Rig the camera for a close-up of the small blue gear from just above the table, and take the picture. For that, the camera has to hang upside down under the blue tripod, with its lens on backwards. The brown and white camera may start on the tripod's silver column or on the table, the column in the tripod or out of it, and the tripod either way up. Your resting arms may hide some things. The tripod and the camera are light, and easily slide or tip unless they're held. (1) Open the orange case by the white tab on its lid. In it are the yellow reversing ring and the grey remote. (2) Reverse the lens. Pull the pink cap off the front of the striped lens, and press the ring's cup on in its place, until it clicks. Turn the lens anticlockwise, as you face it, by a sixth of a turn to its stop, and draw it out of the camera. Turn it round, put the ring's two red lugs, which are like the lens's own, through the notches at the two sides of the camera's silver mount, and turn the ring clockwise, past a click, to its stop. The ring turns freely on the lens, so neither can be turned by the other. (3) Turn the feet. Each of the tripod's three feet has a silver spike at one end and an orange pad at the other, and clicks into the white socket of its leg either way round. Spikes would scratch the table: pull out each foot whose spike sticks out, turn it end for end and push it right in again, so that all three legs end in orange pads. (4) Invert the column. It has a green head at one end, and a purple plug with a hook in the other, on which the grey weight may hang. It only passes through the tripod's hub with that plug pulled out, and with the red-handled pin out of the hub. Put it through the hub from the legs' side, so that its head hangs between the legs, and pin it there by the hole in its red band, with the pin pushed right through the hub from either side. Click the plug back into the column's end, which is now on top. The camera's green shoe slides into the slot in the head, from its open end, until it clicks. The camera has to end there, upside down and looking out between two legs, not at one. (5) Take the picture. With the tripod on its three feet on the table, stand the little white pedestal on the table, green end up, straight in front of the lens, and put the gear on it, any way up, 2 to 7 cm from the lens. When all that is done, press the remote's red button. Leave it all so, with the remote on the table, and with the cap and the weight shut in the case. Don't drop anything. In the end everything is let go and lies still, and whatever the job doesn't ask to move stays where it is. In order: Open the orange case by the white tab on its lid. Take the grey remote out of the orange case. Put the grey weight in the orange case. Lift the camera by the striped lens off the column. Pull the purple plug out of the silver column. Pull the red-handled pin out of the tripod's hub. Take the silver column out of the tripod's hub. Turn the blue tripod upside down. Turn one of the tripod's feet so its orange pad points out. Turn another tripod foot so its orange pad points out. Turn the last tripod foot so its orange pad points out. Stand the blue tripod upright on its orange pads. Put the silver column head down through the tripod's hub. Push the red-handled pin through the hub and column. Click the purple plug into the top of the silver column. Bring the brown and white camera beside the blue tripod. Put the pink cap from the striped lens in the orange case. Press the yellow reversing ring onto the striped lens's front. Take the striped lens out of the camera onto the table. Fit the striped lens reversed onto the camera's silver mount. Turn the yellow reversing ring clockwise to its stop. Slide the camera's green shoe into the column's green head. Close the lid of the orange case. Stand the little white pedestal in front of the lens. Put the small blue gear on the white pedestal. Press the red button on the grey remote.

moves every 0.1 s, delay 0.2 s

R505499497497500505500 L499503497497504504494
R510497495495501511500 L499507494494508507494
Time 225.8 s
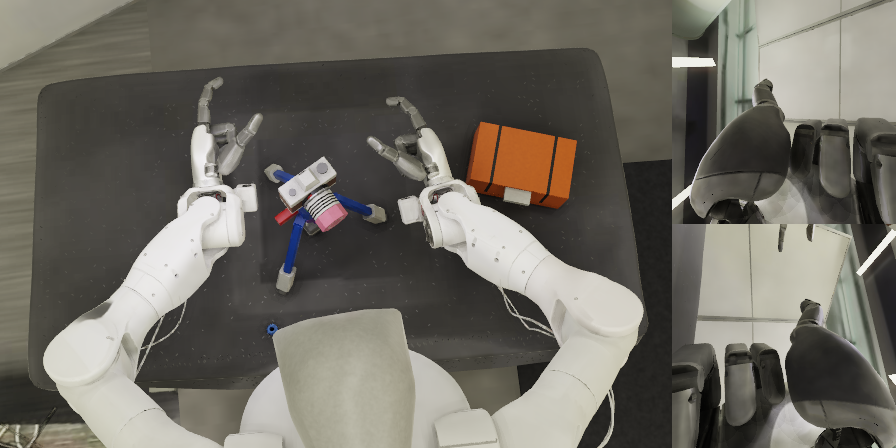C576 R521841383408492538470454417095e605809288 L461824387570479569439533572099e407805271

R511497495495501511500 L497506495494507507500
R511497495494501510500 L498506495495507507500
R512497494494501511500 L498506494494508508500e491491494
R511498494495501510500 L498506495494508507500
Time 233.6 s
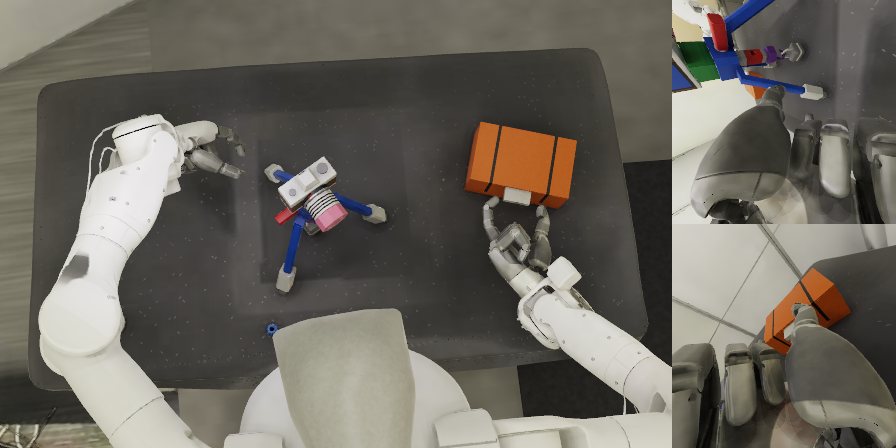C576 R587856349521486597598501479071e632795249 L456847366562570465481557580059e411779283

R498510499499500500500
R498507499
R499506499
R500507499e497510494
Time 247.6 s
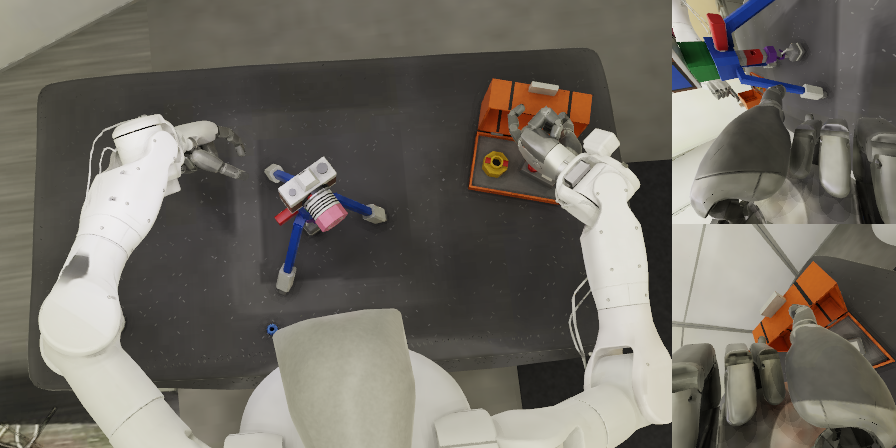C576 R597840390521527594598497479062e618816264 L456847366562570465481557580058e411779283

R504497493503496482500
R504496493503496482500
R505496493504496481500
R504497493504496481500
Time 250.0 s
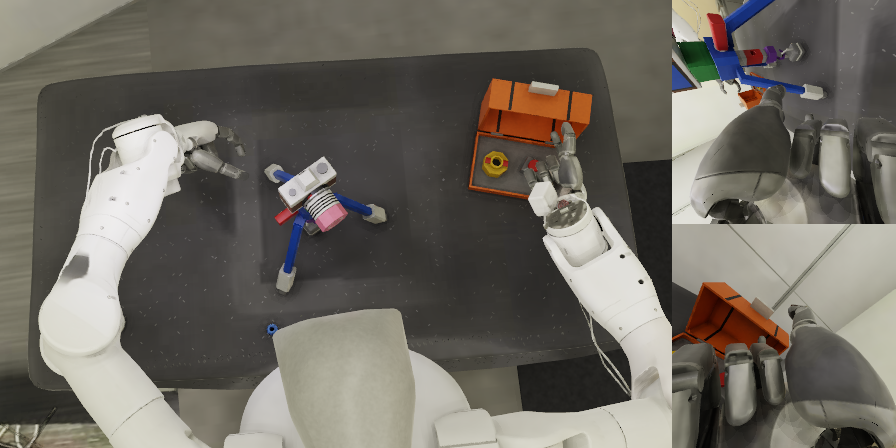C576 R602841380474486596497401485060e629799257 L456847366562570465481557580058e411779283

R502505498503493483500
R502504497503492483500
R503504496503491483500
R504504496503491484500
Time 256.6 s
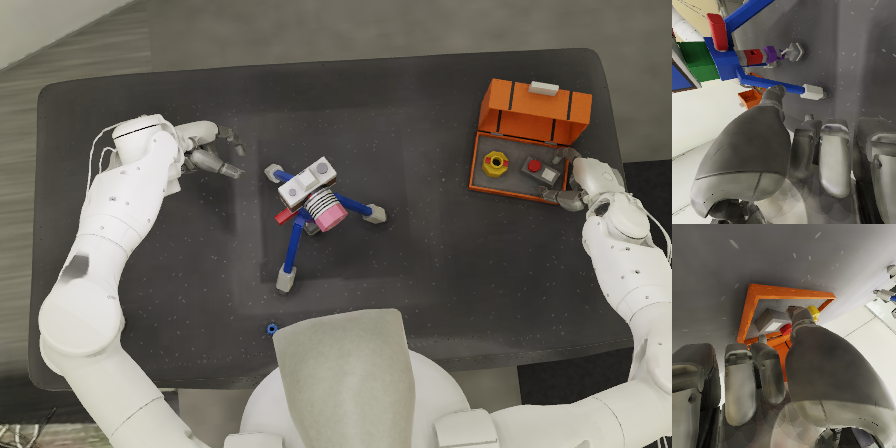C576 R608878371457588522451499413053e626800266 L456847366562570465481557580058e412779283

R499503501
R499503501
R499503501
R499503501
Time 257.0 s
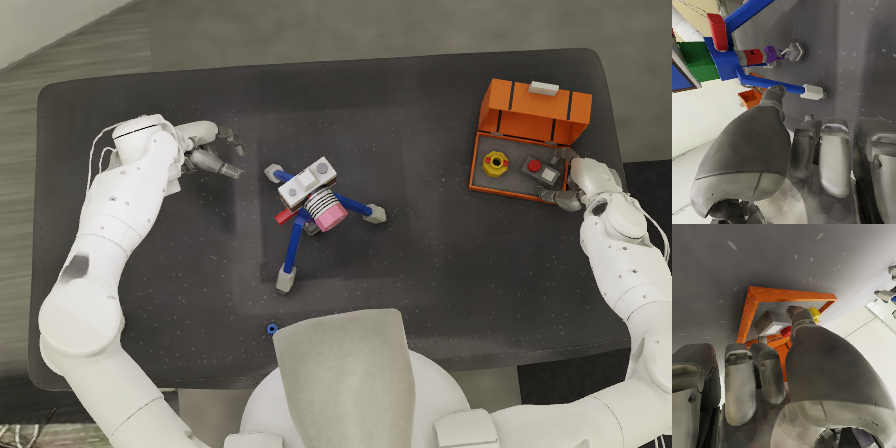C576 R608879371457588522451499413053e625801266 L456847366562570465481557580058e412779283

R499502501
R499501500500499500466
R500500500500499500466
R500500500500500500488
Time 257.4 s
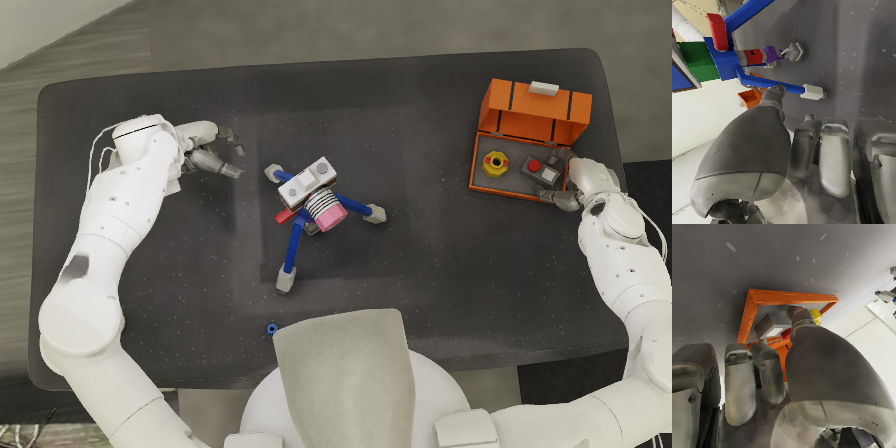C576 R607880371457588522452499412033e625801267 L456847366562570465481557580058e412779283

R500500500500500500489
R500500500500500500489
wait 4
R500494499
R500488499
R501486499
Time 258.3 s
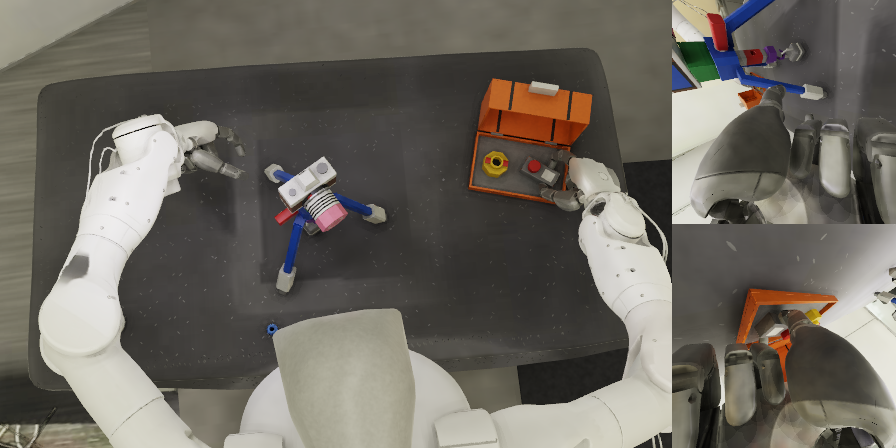C576 R607879371457588522452498412032e625800266 L456847366562570465481557580058e412779283

R501486499
R501491499
R499494495501497500490
R497495489501495500490
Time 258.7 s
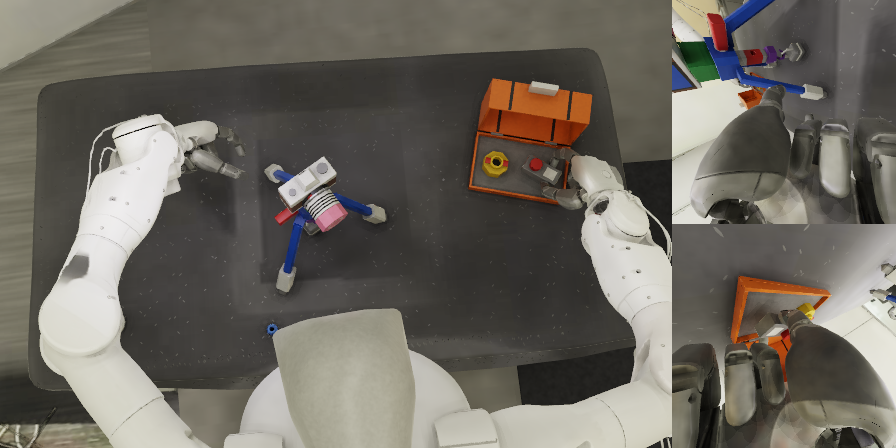C576 R607874370457588522452499412032e627797264 L456847366562570465481557580058e412779283

R498495487501495500490
R498495487501495501490
R498495488501496501490
R498497488501496500490
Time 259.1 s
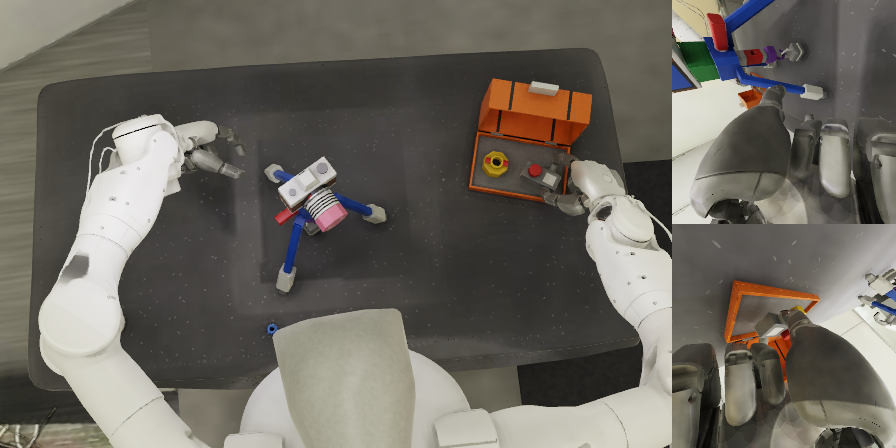C576 R605872366455587520459500409032e629795262 L456847366562570465481557580058e412779283

R498499487501496500490
R498500486500495500490
R497500486500495500490
R497499486500496500490
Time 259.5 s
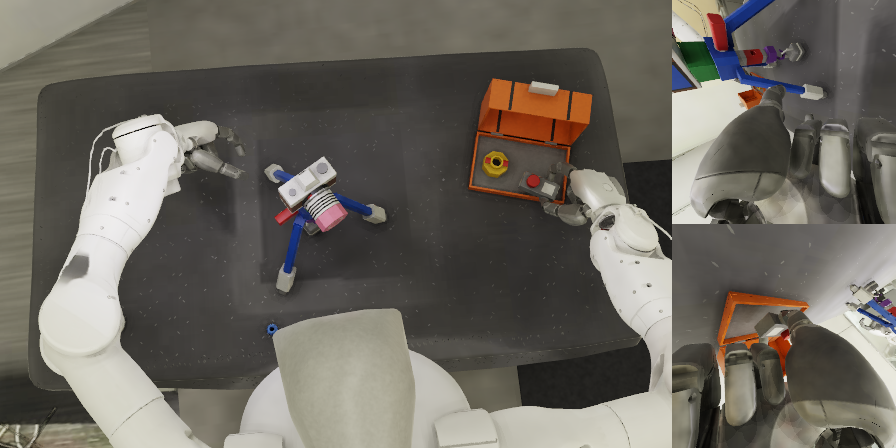C576 R604871360453587518465500406032e631792259 L456847366562570465481557580058e412779283

R497499486500496500490
R499500491
R499502491500498500490
R497503489500497500490
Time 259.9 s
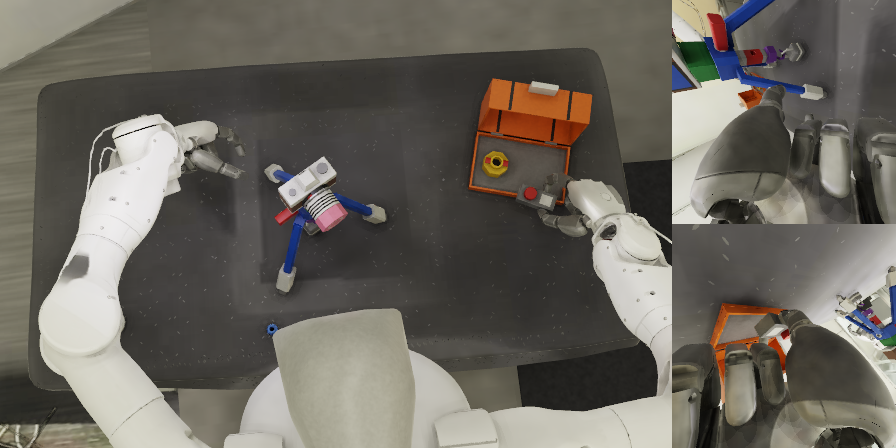C576 R603871355452587515470500405032e632789257 L456847366562570465481557580058e412779283

R497504487499497499490
R497504488
R498503489500498499490
R498503490499498499490
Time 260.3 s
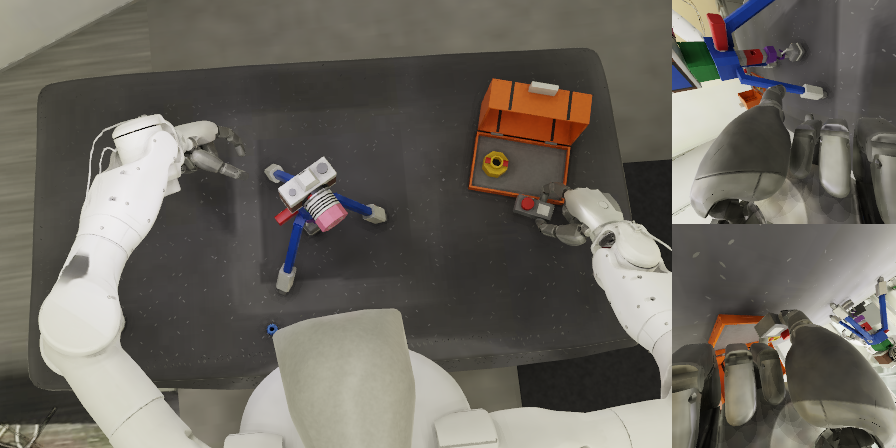C576 R601873350452587513474500404032e632788256 L456847366562570465481557580058e412779283

R498503491499498500490
R499502494
R500503496
R500505496500499499490
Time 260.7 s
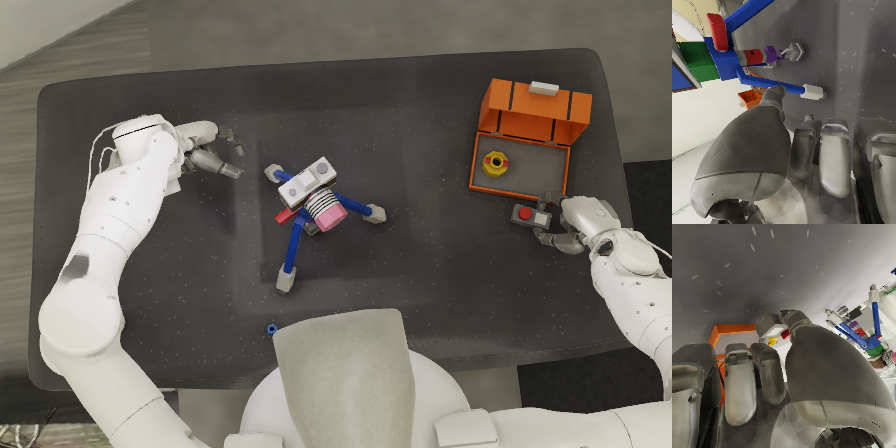C576 R601874347452587511476499403032e633787255 L456847366562570465481557580058e412779283

R499506496
R499505497
R499505497
R499505497
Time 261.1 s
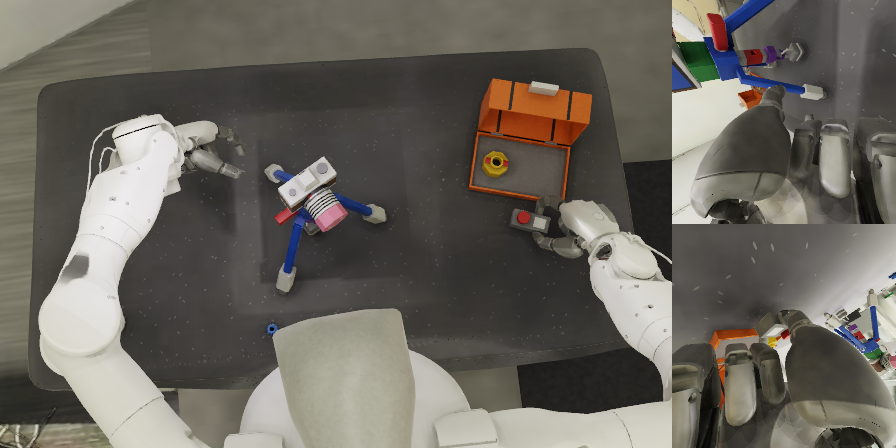C576 R600876345453588510477499403032e633787255 L456847366562570465481557580058e412779283

R499504497499499500490
R500502498
R500502500
R500503500
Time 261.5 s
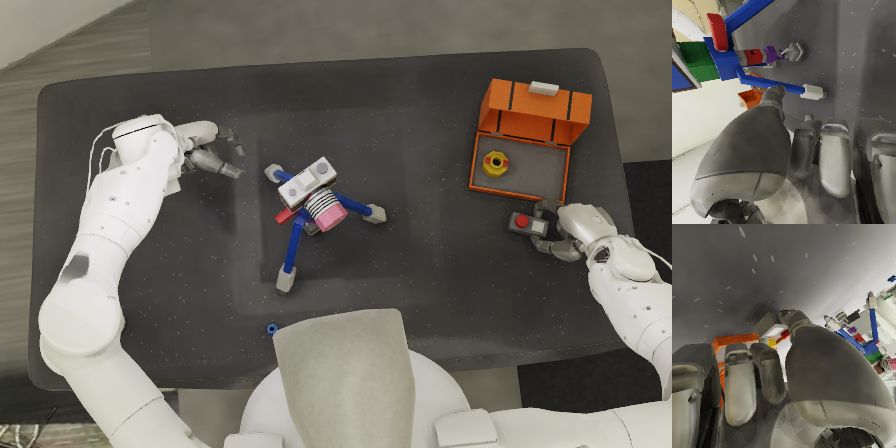C576 R600877344453588509478498402032e633788255 L456847366562570465481557580058e412779283

R500504500
R500504500
R500504500
R500503500
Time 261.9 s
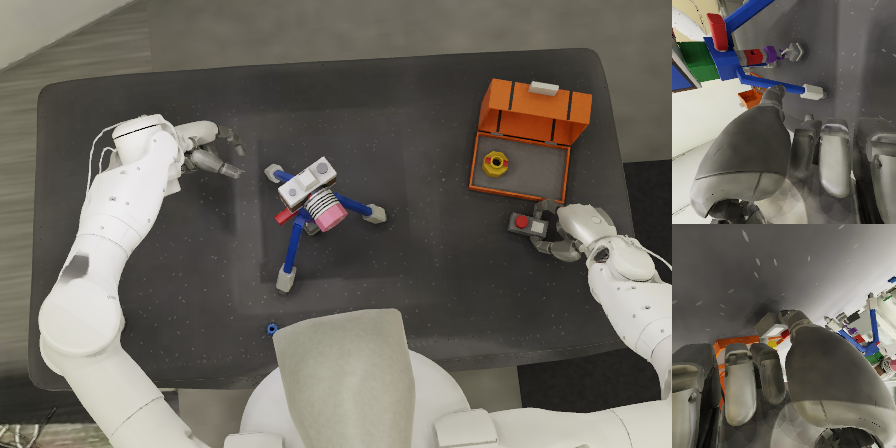C576 R600879344453588509478498402032e632788255 L456847366562570465481557580058e412779283

R500503500
R500504500
R500504500
R500504500
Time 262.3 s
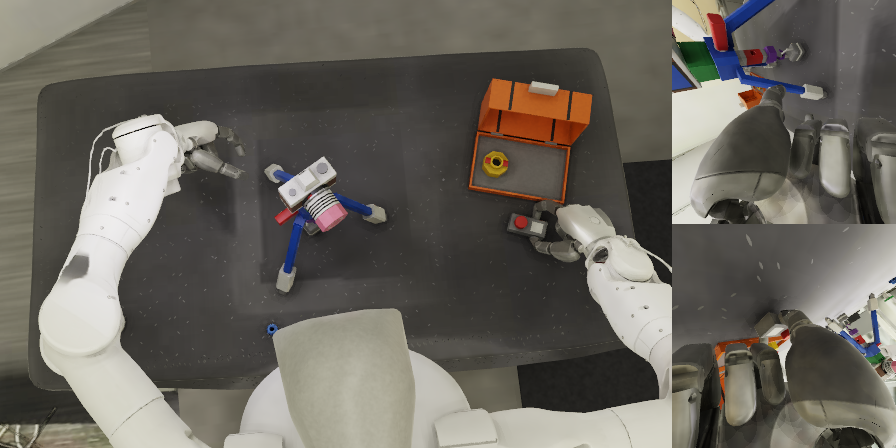C576 R600880344453588509478498402032e632789256 L456847366562570465481557580058e412779283

R500503499
hold
hold
hold
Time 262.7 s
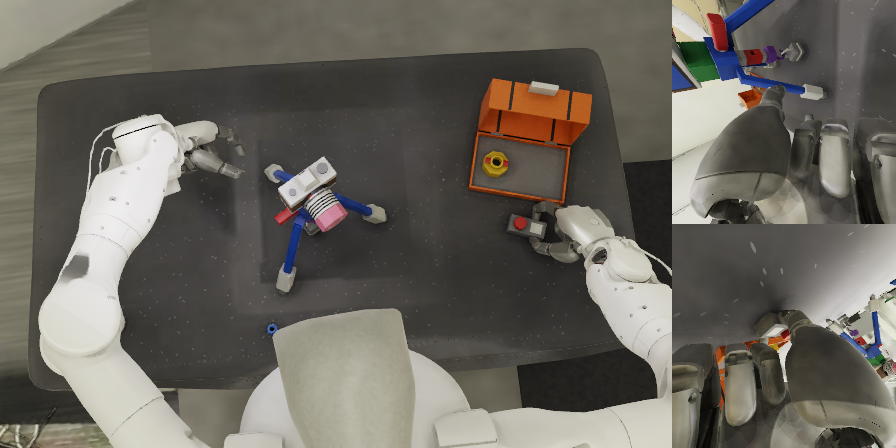C576 R600881344453588509478498402032e632790256 L456847366562570465481557580058e412779283

hold
R500500500500500500523
R500500500500500500523
R500500500500500500516
hold
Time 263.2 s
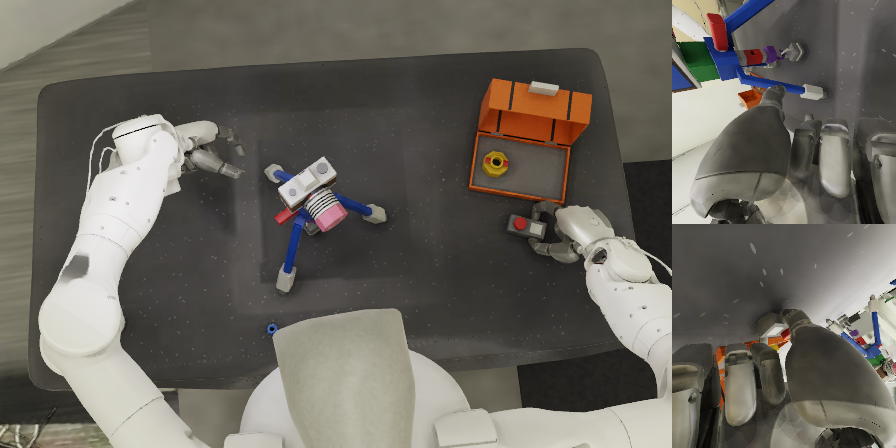C576 R600881344453588509478498402049e632790256 L456847366562570465481557580058e412779283

hold
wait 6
R503494500
R506489499
R507487499
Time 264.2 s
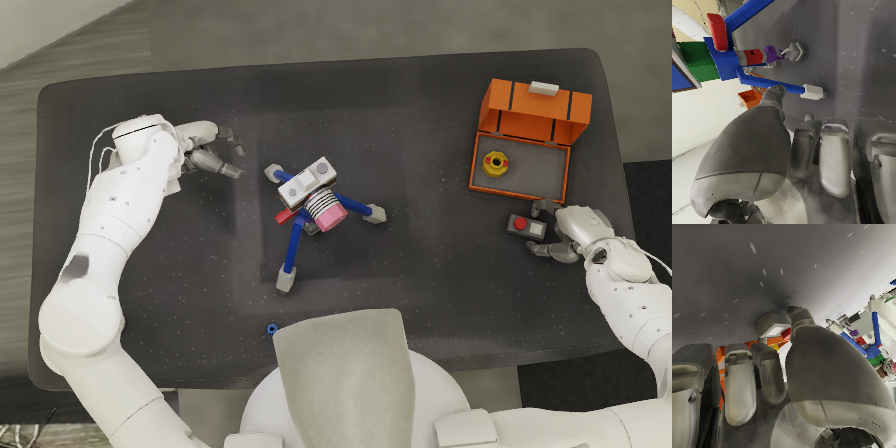C576 R600880344453588509478498402051e632789256 L456847366562570465481557580058e412779283

R505491499
R505491500
R506488499
R507487499
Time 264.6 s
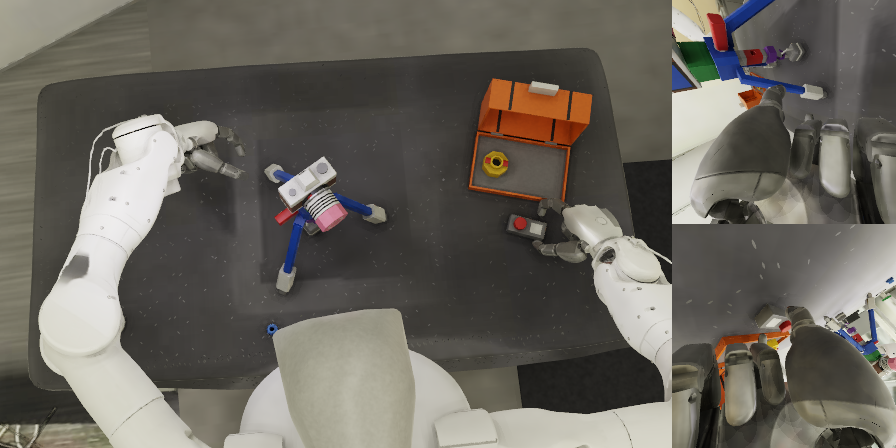C576 R603876344453588509478498402051e633786254 L456847366562570465481557580058e412779283

R506491499
R498492500499503504500
R490492499497505509500
R488493498496506510500
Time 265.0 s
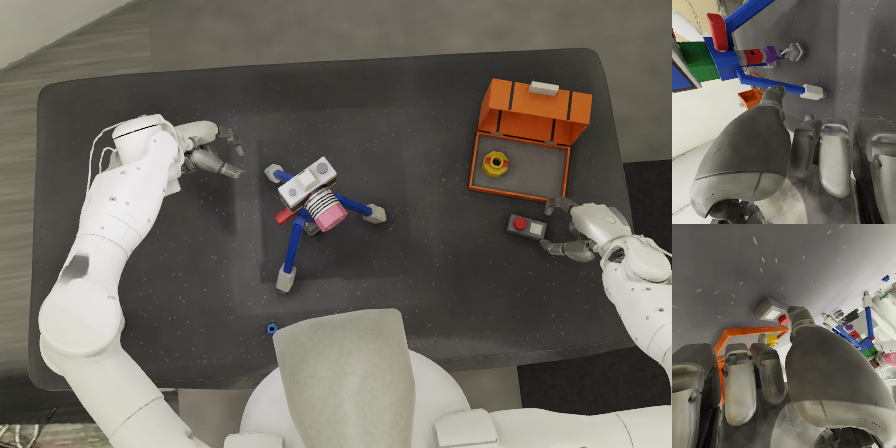C576 R604872343451587510476497403051e633783253 L456847366562570465481557580058e412779283

R493496499497504506500
R494495500497504505500
R491493499497505508500
R489493499496506510500
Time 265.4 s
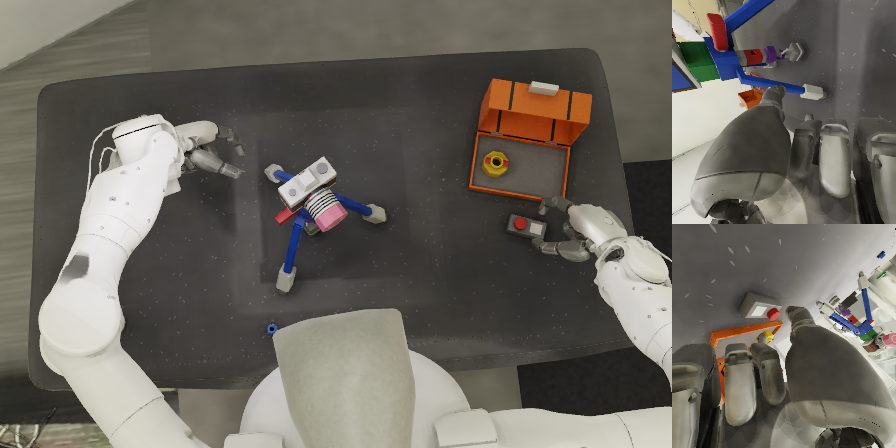C576 R600869343442581509470489405051e634782252 L456847366562570465481557580058e412779283

R493496499497504506500
R493495499497503506500
R490493499497505509500
R489493499496506510500
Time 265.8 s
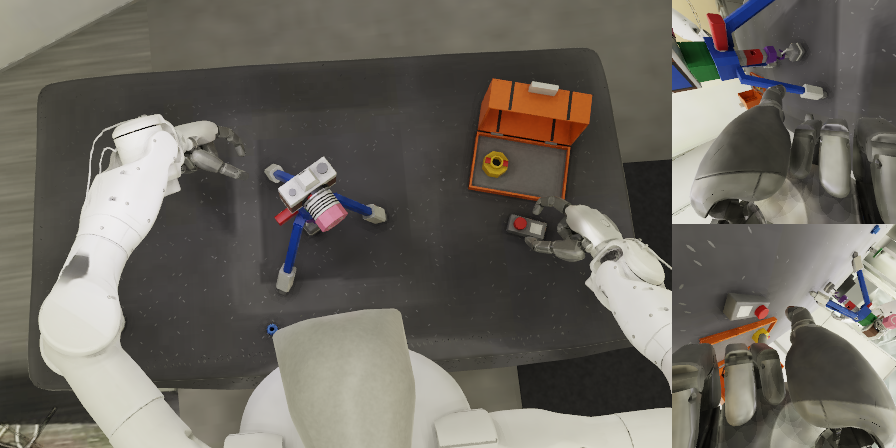C576 R596867342433574510466481408051e634782252 L456847366562570465481557580058e412779283

R494496499497504506500
R493495499497504505500
R490493499497505508500
R489493499496506510500
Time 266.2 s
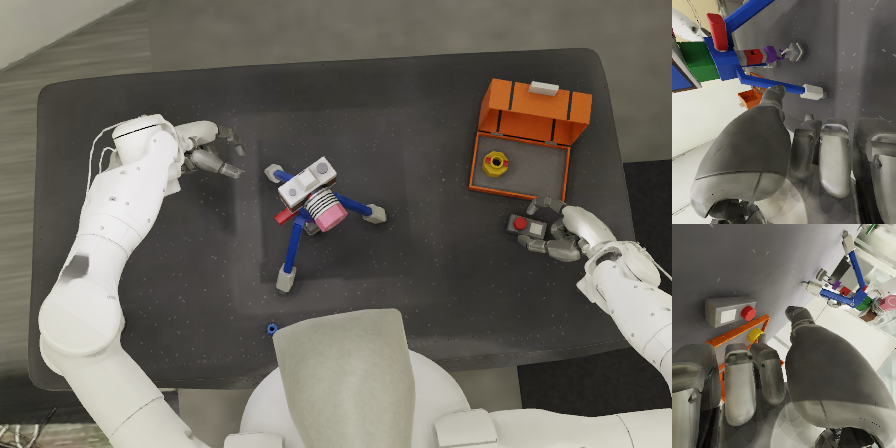C576 R592864342426566511462472412051e634781251 L456847366562570465481557580058e412779283

R493496499497504506500
R493496499497504506500
R490493499497505509500
R489493498496506509500
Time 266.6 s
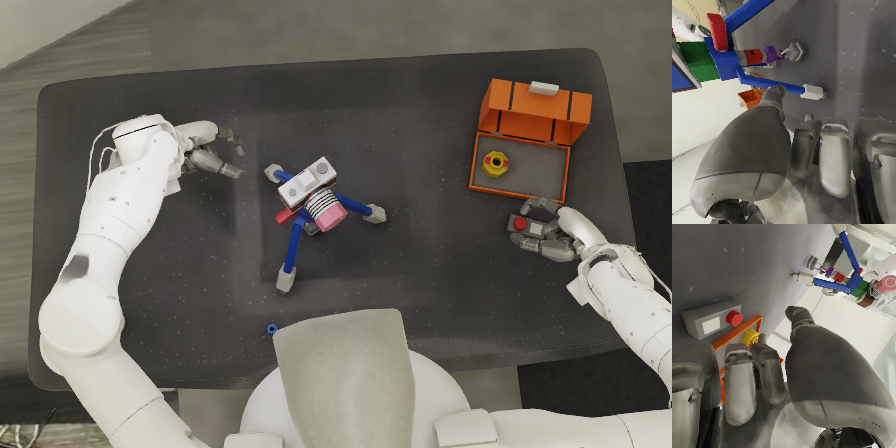C576 R588862342419558514460464416051e634780251 L456847366562570465481557580058e412779283

R494496499497504505500
R494496499497504506500
R490493499497505509500
R488493499496506510500
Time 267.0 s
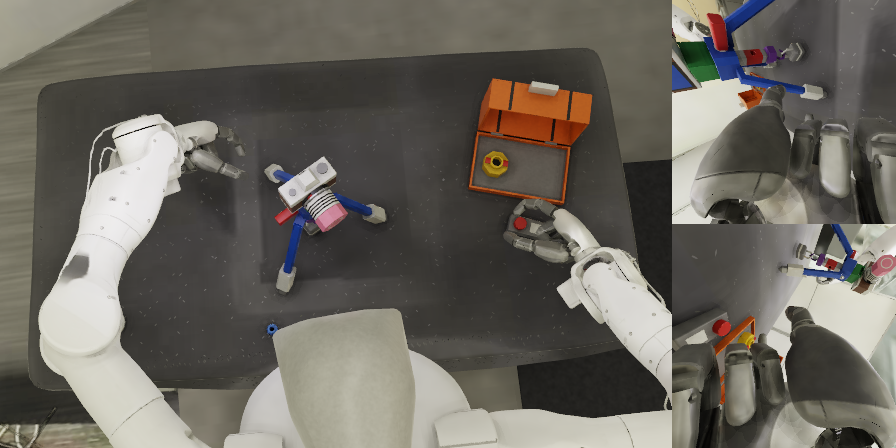C576 R584859341415549517458455421051e634780250 L456847366562570465481557580058e412779283

R493496499497504506500
R494496499497504505500
R491493499497505508500
R489493498496506510500
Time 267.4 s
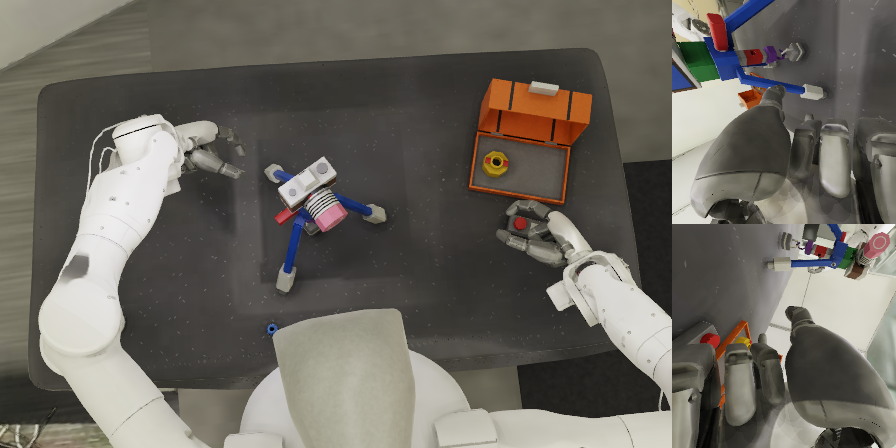C576 R580857341411540521458447426051e634779250 L456847366562570465481557580058e412779283

R493496499497504506500
R493496499498503506500
R490493499497505509500
R488493499496506510500
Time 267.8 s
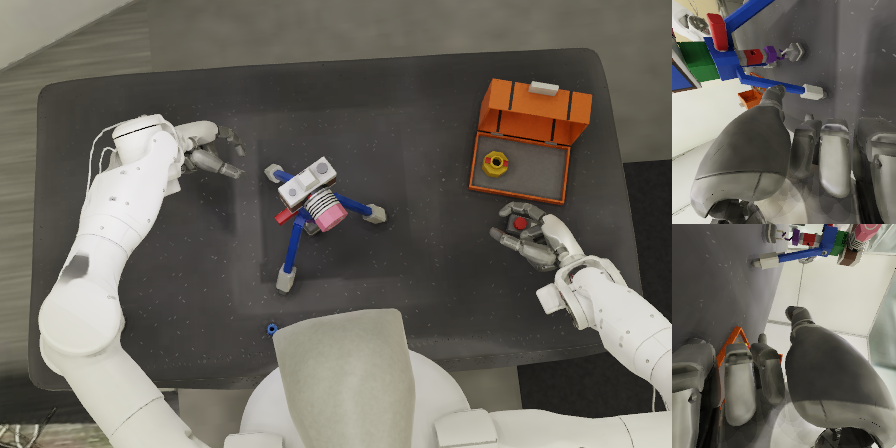C576 R576854340408530526460439431051e634779250 L456847366562570465481557580058e412779283

R493496499497504506500
R493495499497504506500
R490493499496505508500
R489493499496506509500
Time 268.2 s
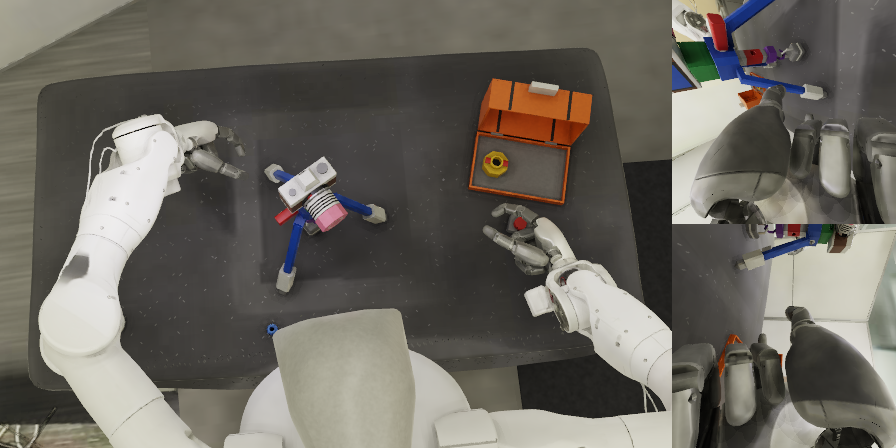C576 R572852340407521531463431438051e634779250 L456847366562570465481557580058e412779283

R493496499498504506500
R493496499498503506500
R490493499496505509500
R488492499496506510500
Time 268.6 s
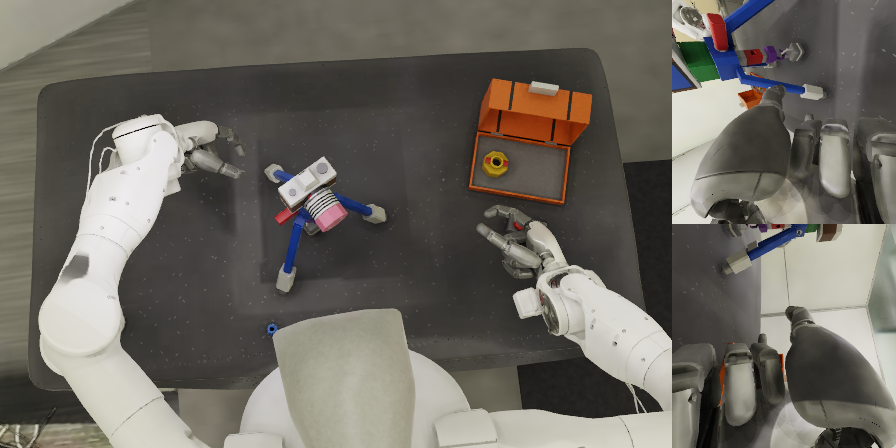C576 R569849339408512537467425443051e634779250 L456847366562570465481557580058e412779283

R493496499498504506500
R493496499497504506500
R490493499496505509500
R488492499496506510500
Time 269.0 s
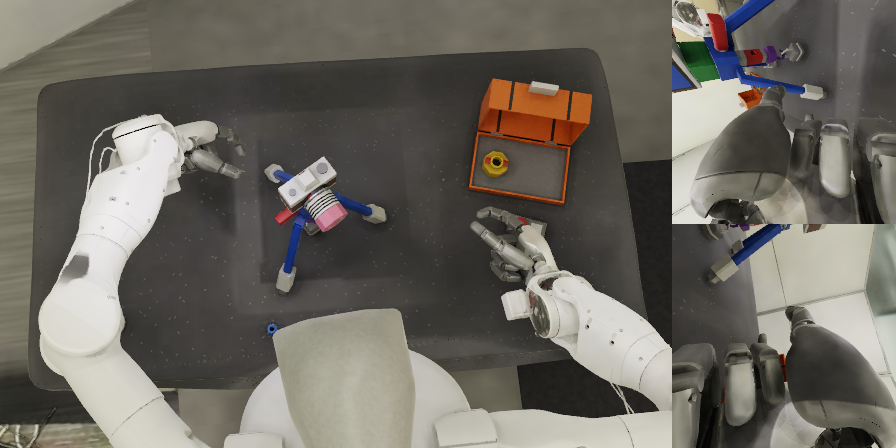C576 R565847339410504543472418450051e634779250 L456847366562570465481557580058e412779283

R492496499498504506500
R492495499498503506500
R490493499496505509500
R488492499496506510500
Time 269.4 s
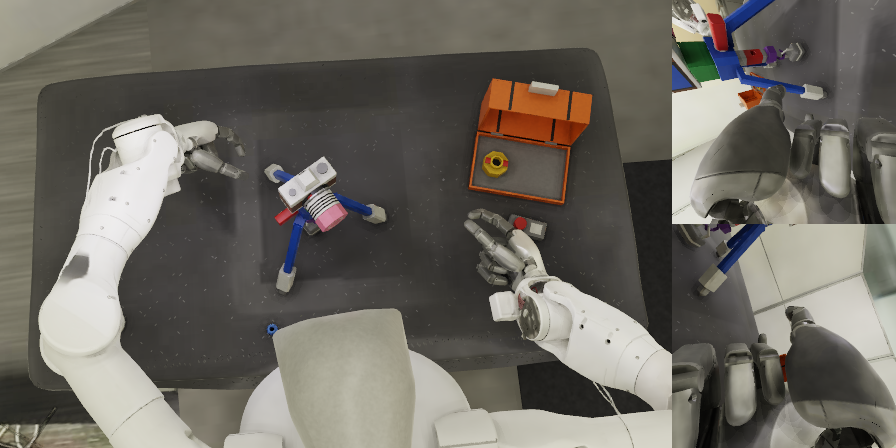C576 R561844338413495549479413455051e634780251 L456847366562570465481557580058e412779283

R493496500497504506500
R493496500497503506505
R490493499496505508505
R487492499496506510500
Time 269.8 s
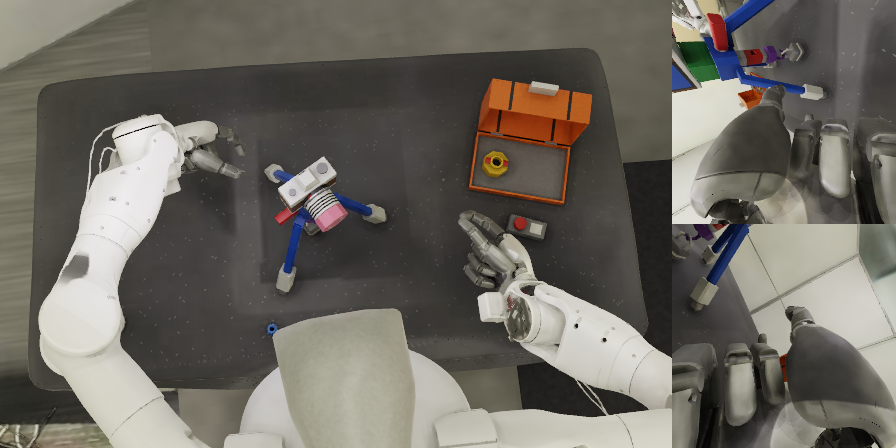C576 R557842338418488556487409461053e634782251 L456847366562570465481557580058e412779283

R492496499498503506500
R492497499496503506500
R489495499494504509500
R488495499494503509500
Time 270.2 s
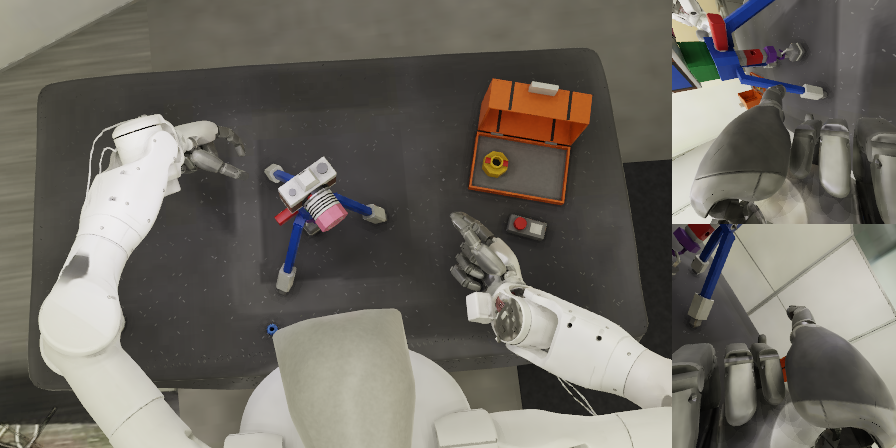C576 R553840338423483562495406467055e634784252 L456847366562570465481557580058e412779283

R488497499493502509500
R486498498491502510500
R488498498492501509500
R488498499491500508500
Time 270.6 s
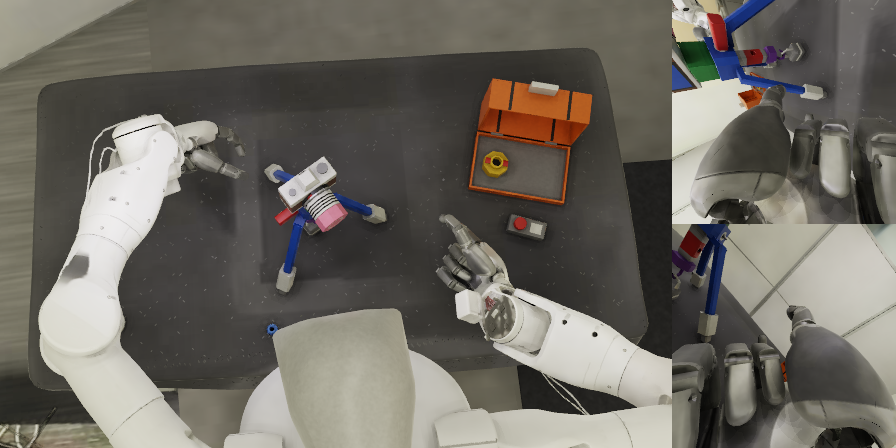C576 R548838337429479567507403478055e633786253 L456847366562570465481557580058e412779283

R486498499490501509500
R488498499492501508500
R488499498492500509500
R487499498490500510500
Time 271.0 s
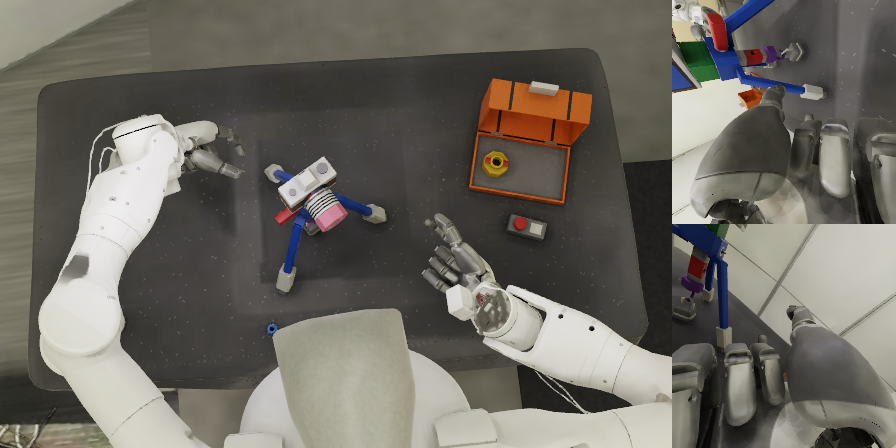C576 R543838336432480571519402491055e632788255 L456847366562570465481557580058e412779283

R488499499491501509500
R488499499491501508500
R486499498490500509500
R488498498492500509500
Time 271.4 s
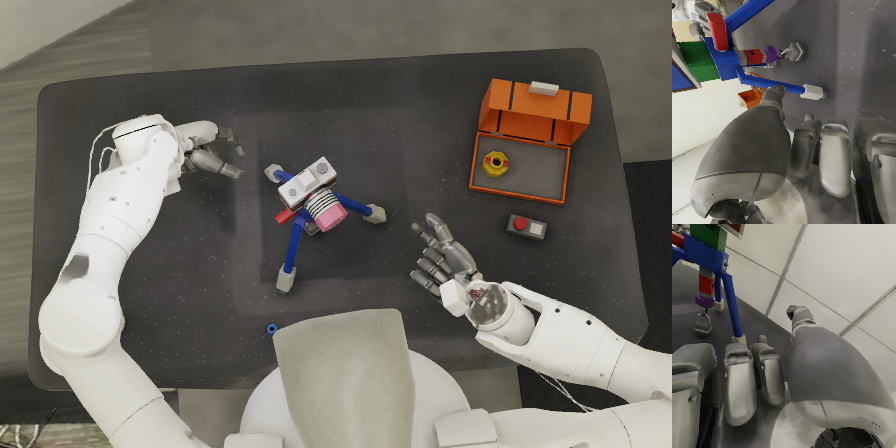C576 R538838336436481574532405504055e632790256 L456847366562570465481557580058e412779283

R488498499492501509500
R486499499490501510500
R488499499491500508500e497502508
R489499499492500508500e497501508
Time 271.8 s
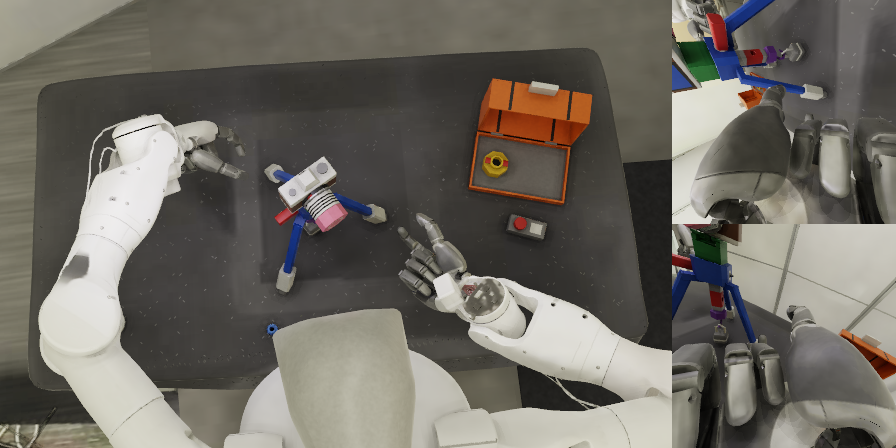C576 R532837335439483577545412517055e631793258 L456847366562570465481557580058e412779283

R487497499491501510500
R488499498491501509500
R488499499492500508500
R486499499490500510500
